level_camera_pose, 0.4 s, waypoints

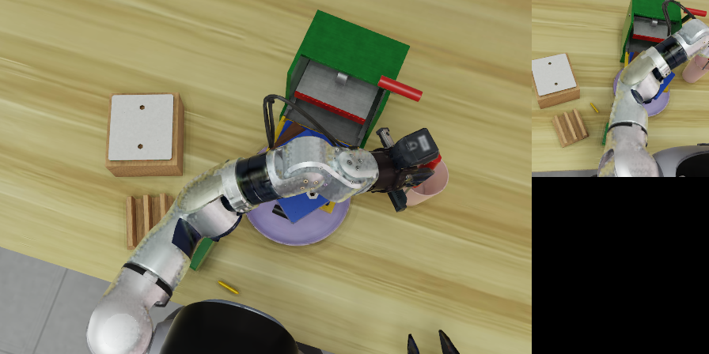R 229 816 -19, -12 42 90, -99 0 -14, 39. L 221 736 216, 78 58 23, -36 11 93, 18. Camera 978, 0 97 26, 100 0 0
R557704245488542590401500486039 L555684304578558523464511593018

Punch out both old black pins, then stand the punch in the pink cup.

R557704245488542590401500486040 L564686310581547536460499592003
